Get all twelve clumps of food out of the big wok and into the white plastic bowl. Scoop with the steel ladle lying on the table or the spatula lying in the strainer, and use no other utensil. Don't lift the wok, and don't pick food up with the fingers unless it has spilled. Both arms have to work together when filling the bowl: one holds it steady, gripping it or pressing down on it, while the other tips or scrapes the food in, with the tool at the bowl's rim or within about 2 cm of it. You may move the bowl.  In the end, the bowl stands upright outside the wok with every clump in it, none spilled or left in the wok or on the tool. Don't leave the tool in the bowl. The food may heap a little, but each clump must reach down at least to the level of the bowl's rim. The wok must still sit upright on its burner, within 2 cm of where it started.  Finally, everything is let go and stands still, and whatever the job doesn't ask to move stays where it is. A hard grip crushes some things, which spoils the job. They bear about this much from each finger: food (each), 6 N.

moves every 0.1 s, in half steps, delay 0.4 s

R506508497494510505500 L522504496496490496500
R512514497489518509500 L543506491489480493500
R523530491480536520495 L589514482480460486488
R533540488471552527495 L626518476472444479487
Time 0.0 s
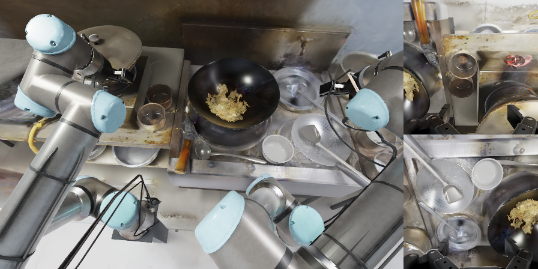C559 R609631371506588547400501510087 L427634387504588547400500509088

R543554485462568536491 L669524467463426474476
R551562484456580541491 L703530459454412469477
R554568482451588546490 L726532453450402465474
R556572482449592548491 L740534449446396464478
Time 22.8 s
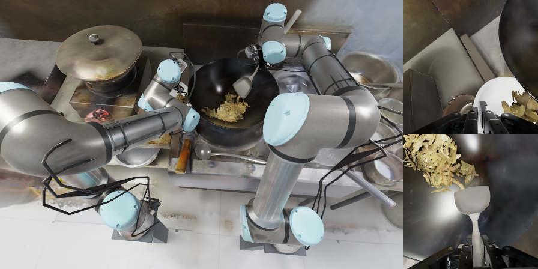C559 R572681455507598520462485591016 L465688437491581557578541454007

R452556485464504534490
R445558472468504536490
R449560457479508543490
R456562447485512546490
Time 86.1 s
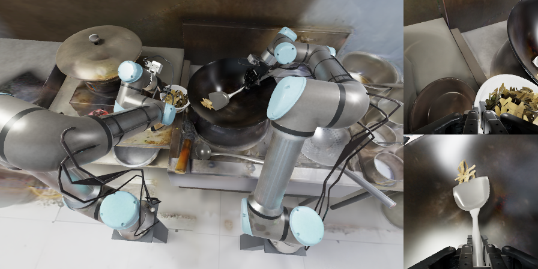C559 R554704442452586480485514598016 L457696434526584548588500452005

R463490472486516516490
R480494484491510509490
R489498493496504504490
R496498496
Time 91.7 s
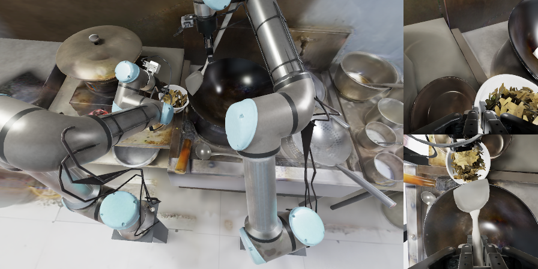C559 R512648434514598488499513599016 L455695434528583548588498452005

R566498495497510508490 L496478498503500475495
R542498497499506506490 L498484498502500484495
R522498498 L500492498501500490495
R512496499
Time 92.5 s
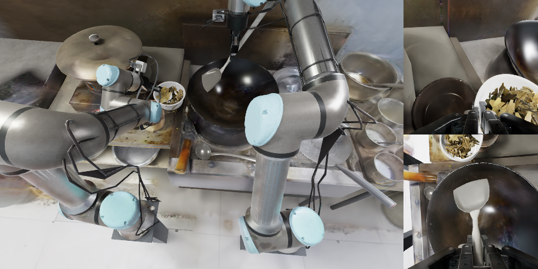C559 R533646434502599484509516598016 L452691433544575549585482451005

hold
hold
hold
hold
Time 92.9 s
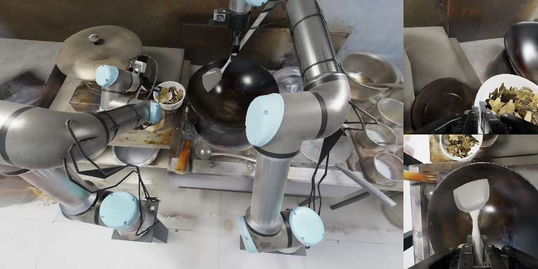C559 R533646433502599484509516598016 L452691433545575549585481451005

R526502499500504502490 L502480502
R552504498502508504490 L504458502
R604506496505516508490 L514428502
R648510496505524511490 L527402505
R694512493508530517490 L555390502
R728514489508536521490 L580384499
R750518486511540523490 L616406477502498500495
R762520483511542523490 L644430456
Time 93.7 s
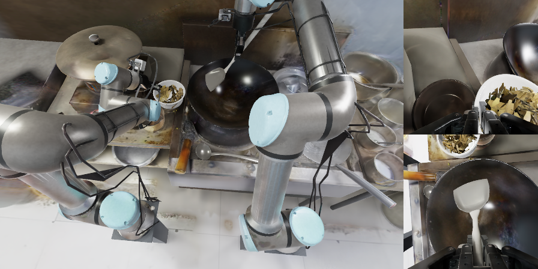C559 R539646433500599485512515598016 L452688433545575549585481452005

R768522482511544523490 L666454433502496500495
R769522480511544525490 L678474418
R766526468511546525490 L685486407500496500495
R763530457513550527490 L688490403500494500495
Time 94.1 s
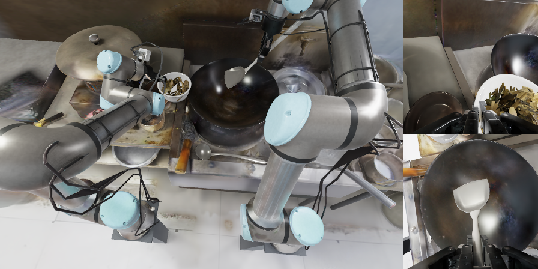C559 R565647432490599489524513596016 L461676433544575549585481452005

R745538423513554529490 L688494401
R728544394513560531490 L690494400
R695552358513564531490 L688496399500494500495
R666558331511568531490 L690496398
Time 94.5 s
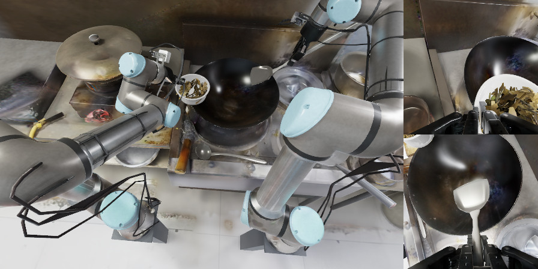C559 R597650430478598496541513591016 L481672424543575550586481453005

R636562310512570533490 L690496398
R612566294512570533490 L690494398502496498495
R595568286512572533490 L692494400502496498495
R582570282512574533490 L692494400502494498495
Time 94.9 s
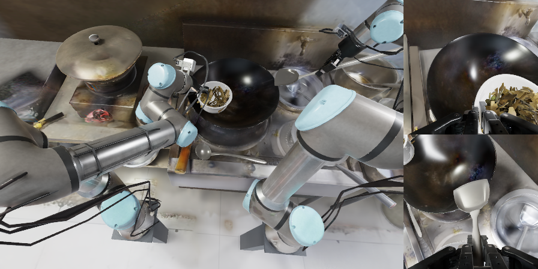C559 R625655419467594508560514579016 L504671412542575551587482455005

R569582289512574533490 L692496400
R560592298514572533490 L692496398
R546616330513562529490 L690500398500494500495
R535638359515552527490 L690502398
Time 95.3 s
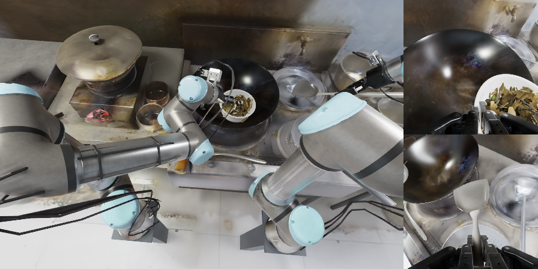C559 R641663395459588523578521559016 L527671400541575552588481457005

R523656401514536521490 L675532406
R515670434512524517490 L661560414
R508676461511514511490 L623602434500496500495
R502680478511508509490 L589632452
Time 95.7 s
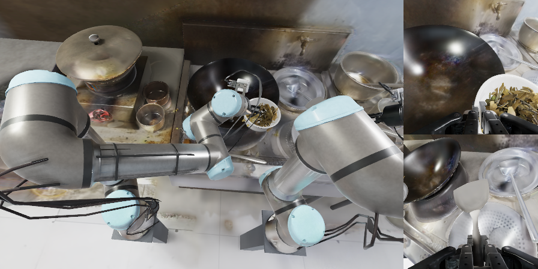C559 R649674370457581540589529536016 L550671389540575553589481459005

R499668488511504507490 L557654472
R497654492511502505490 L532668482
R498624496509502505490 L517670492
R498598498506502503490 L511664495
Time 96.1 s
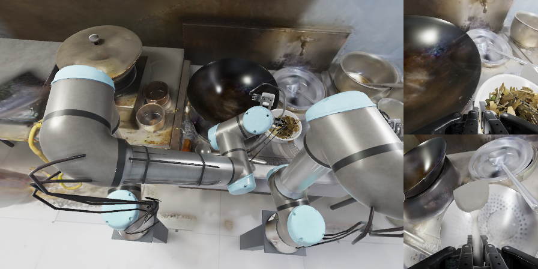C559 R651693361457575549590534527016 L569678379539575553590482460005

R498566498 L512652497
R498540500 L514642498
R498522500 L514622500
R498512500 L516606500
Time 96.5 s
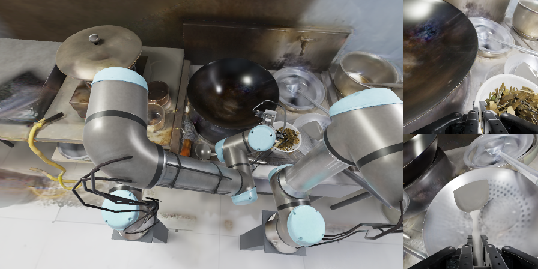C559 R651712360456572553590535527016 L575697376539575554590481461005

R500506500 L514582502
R500504500 L515564504
L510542503
L510524503
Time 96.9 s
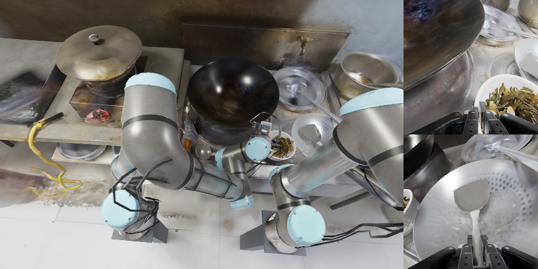C559 R651718360456571554590535527016 L576714376539575554590481461005

L506512501
L504506502
L502504500
hold
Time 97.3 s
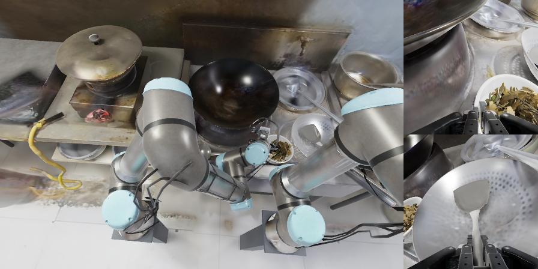C559 R651718360456571554590535527016 L577723376539575554590482461005

hold
hold
R500500500500500500519 L500502500500500500514
R500500500500500500519 L500502500500500500513
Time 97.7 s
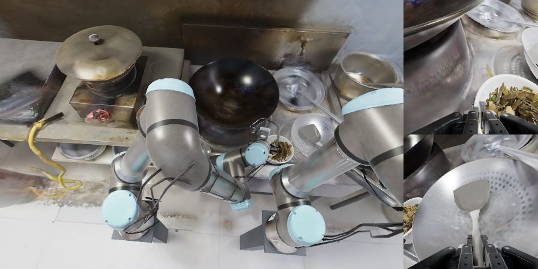C559 R651718360456571554590536527016 L578724376539575554590481461005

R500500500500500500519 L500502500500500500513
R500500500500500500519 L500502500500502500513
R500500500500500500514 L500502500500502500506
hold
hold
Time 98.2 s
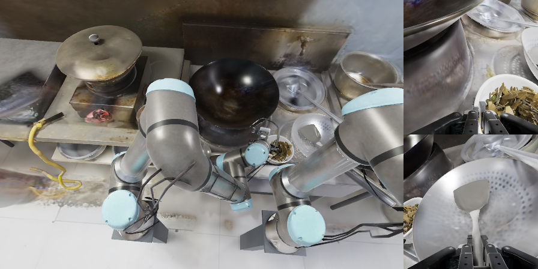C559 R651718360455571554590536527018 L578724376539575554590481461008

hold
hold
hold
hold
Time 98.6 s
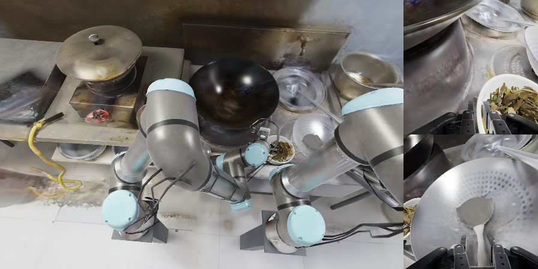C559 R651718360455571554590536527034 L578724376539575554590481460018

hold
R506482501 L494480499
R512464503 L487458495
R518432502 L476420483
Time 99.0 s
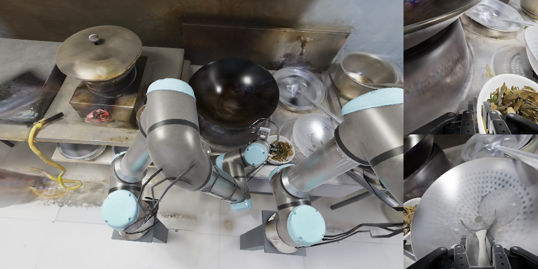C559 R651718360455571554590536527034 L578724376540575554590481460018

R520404500 L468386469
R515384492 L463366458
R508370483 L460354450
R502382482 L463370454
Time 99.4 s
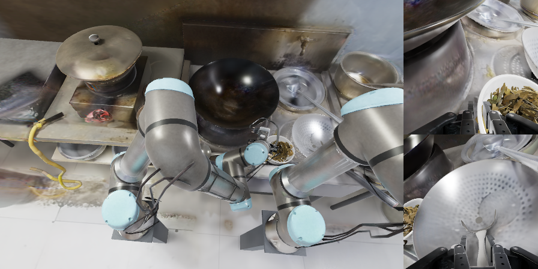C559 R652717360455571554590536527034 L577723376539575554590481460018

R498396480 L467388459
R496428486 L477422470
R499454490 L486450481
R500474496 L493472489
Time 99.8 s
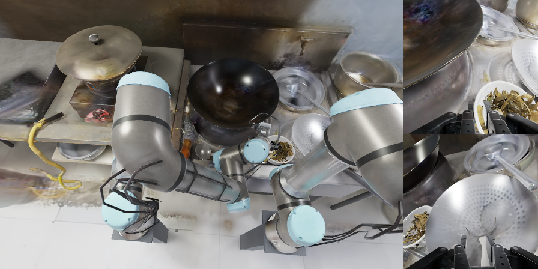C559 R654704359455571554589536527034 L573708372539575554590481460018

R500488498 L495486494
R500494500 L498492496
L500494498
hold
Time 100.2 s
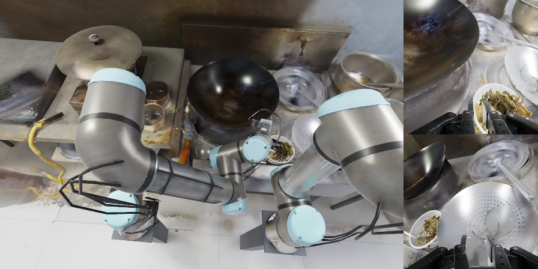C559 R653695357455571554589536527034 L570698368539575554590481460018

hold
hold
hold
hold
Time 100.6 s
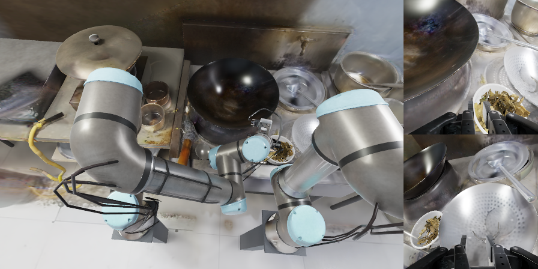C559 R653693357455571554589536527034 L570696368539575554590481460018

L483486512496498502500
L466472522494496505500
L434446542489494511500
L406424557483492514500
L379408572480492518493
L360400582476490521493
L341408592474490521491
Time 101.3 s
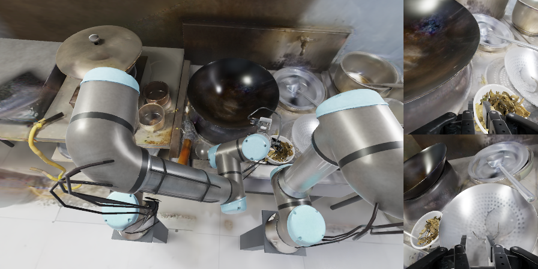C559 R653693357455571554590536527034 L568695369538576553590481461018

L328418598474490521490
L314440605472490521494
L305458608472490521500
L297478613472490521500
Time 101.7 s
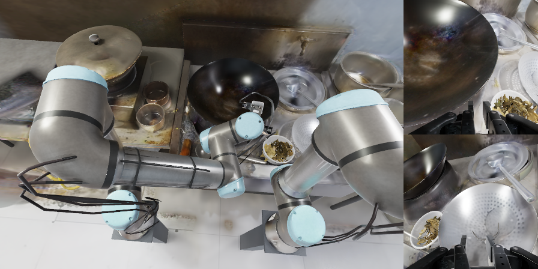C559 R653693357456571554590535527034 L555685377531582548593485465016

L291492616474490521500
L289500616474490521500
L288506616474490521500
L288508618474488521500
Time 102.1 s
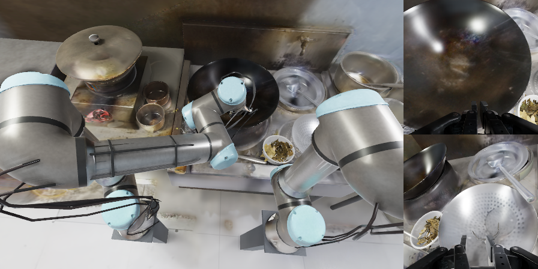C559 R653693357456571554590536527034 L534677389521589540595490471008

L288512618474488521500
L288512618474488521495
L288512618474490521495
L290512618474490521494
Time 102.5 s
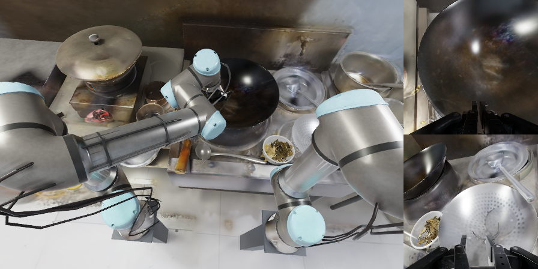C559 R653693357455571554590536527034 L509676404511594531597496476007

L289514616474490521493
L307538608476492519500
L324560598480492516500
L360592578485494510500
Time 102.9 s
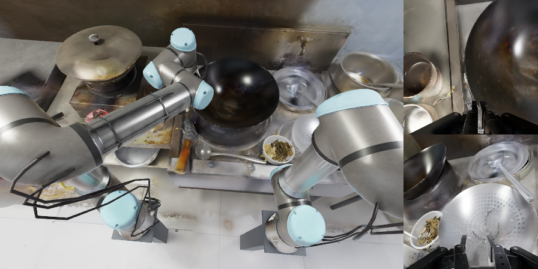C559 R653693357455571554590536527034 L484677418502598521598503480006

L390616560491496507500
L418626545494498503500
L439628533
L458612521
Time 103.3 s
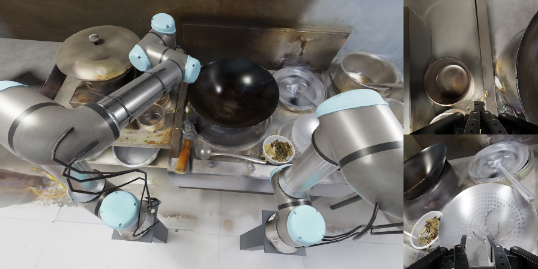C559 R653693357455571554590536527034 L461681431493599511598509484001

L471592511
L481572506
L488560501
L492542501
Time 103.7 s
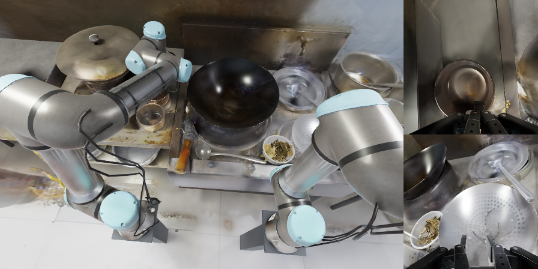C559 R653693357455571554590536527034 L450694438491599508598510484001

L494530499
L496518498
L498512498
L498508498
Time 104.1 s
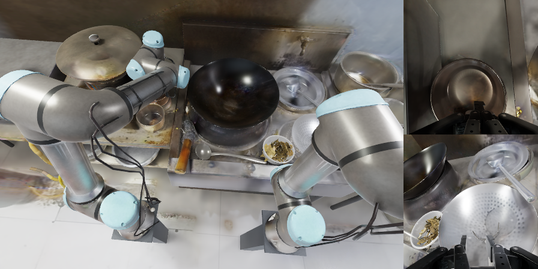C559 R653693357455571554590536527034 L447703439491599508598510484001

L498506498
L498506498
L498504500
hold
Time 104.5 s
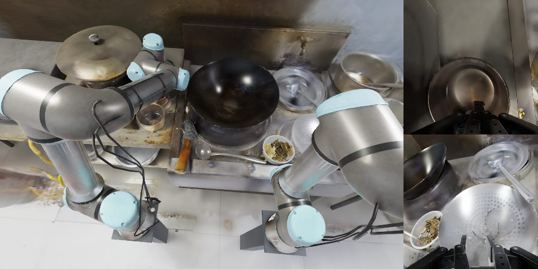C559 R653693357455571554590536527034 L447706439491599508598510484001

hold
hold
hold
hold
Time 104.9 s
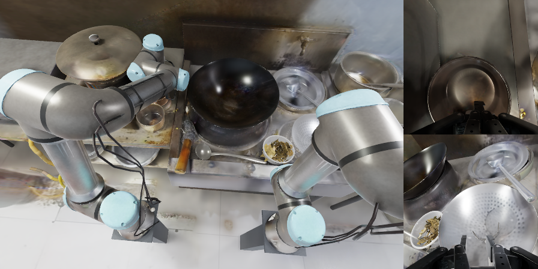C559 R653693357455571554590536527034 L447706439491599508598510484001

L506508495
L509518493
L513524487
L516530482
L518524480
L520518478
L519512476
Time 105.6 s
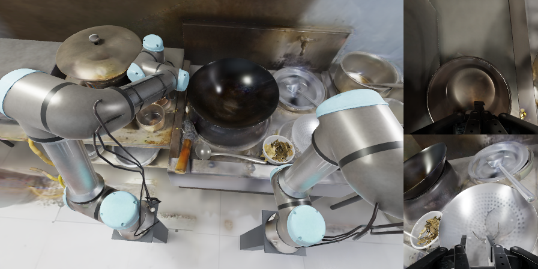C559 R653693357455571554590536527034 L447707439491599508598510484001

L521506475
L521500475
L521500475
L519498476
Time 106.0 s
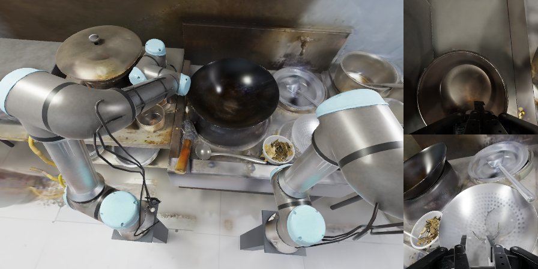C559 R653693357455571554590536527034 L449710437491599508598510484001

L519498476
L516498480
L511498487
L507498491
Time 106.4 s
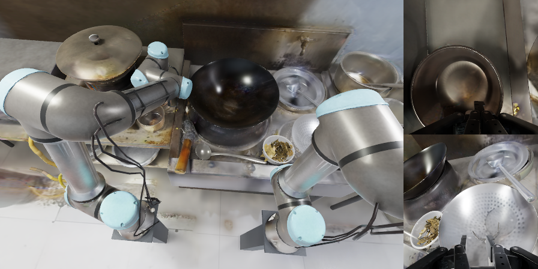C559 R653693357455571554590536527034 L451711434491599508598510484001

L504498496
L502498498
hold
hold
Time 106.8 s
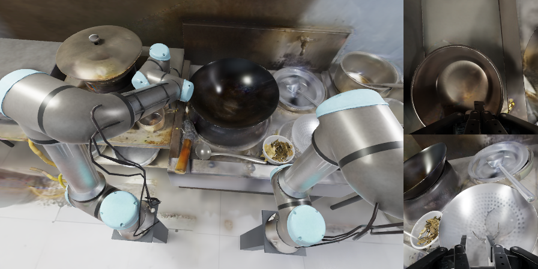C559 R653693357455571554590536527034 L453711431491599508598510484001

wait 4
L496490504
L491478511
L489452511
L489426513
L494398501500500500514
L501376490500500500513
L505364475500500500534
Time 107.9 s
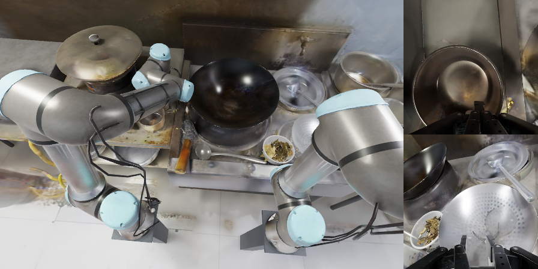C559 R653693357455571554590536527034 L453710431491599508598510484001

L510360465500500500534
L512376462500500500534
L512394464500500500530
L509426475500500500519
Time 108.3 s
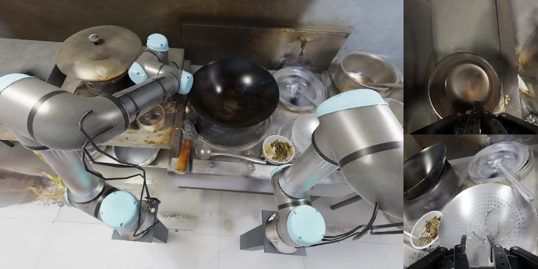C559 R653693357455571554590536527034 L452699432491599508598510484005

L506454483500500500510
L503474492
L502486496
L500492498
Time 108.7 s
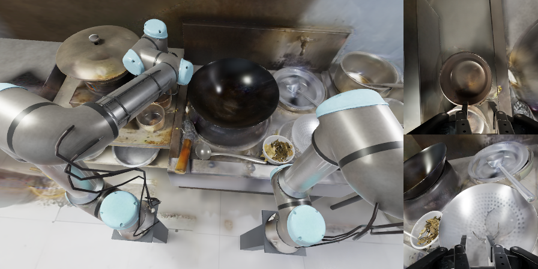C559 R653693357455571554590536527034 L454684428491599508598510484038

L500496500
hold
hold
hold
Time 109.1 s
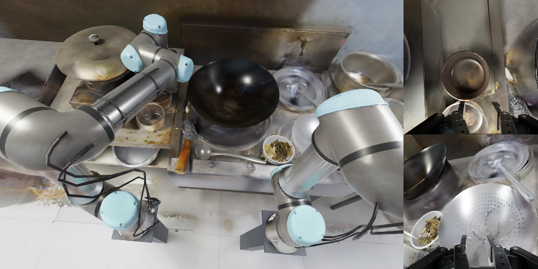C559 R653693357455571554590536527034 L454680426491599508598510484044

hold
hold
hold
hold
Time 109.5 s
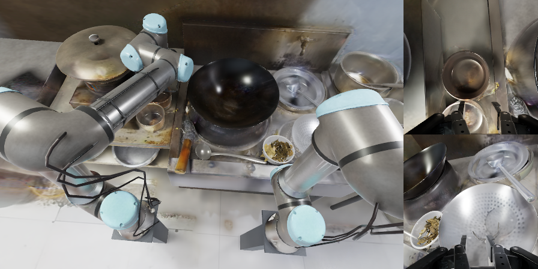C559 R653693357455571554590536527034 L454680426491599508598510484044

hold
hold
hold
hold
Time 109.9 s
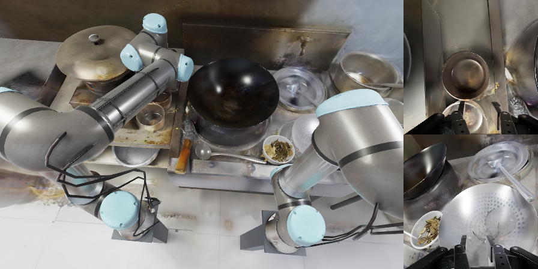C559 R653693357455571554590536527034 L454679426491599508598510484044

hold
hold
hold
hold
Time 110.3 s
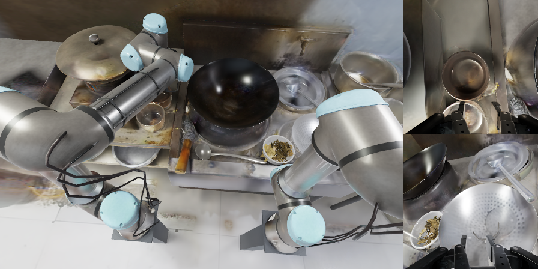C559 R653693357455571554590536527034 L454680426491599508598510484044

done
